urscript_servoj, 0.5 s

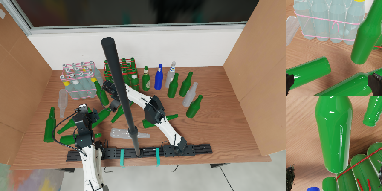R joints 53 134 130 -79 13 -90, 323 105 143, 24 -3 -97, 60 79 12, 91. L joints 16 20 26 -32 -1 -1, 215 319 212, 86 28 -43, 30 -95 -1, 90. Camera -200 -23 1008, 55 -1 -84, -4 -100 -1
servoj([0.9299, 2.3349, 2.2646, -1.3762, 0.2326, -1.5644]) # right
rq_move(4) # right
servoj([0.2736, 0.3418, 0.4472, -0.5552, -0.0249, -0.0118]) # left
rq_move(5) # left

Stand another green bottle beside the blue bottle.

servoj([0.9065, 2.3283, 2.1169, -1.2609, 0.2302, -1.5838]) # right
rq_move(5) # right
rq_move(3) # left
